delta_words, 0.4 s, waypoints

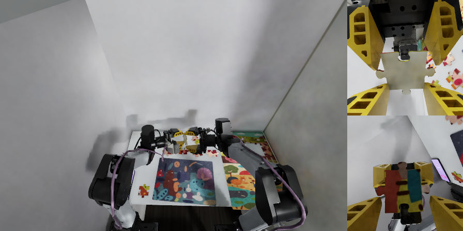R 51 609 435, -95 25 20, 11 84 -53, 63. L 25 628 465, 96 9 28, 6 86 -50, 44. Camera 821, -2 71 71, 100 3 0

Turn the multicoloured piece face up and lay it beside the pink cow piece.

R up 2 away 1 tipaway 1 close 27 L up 1 tipaway 0 close 7
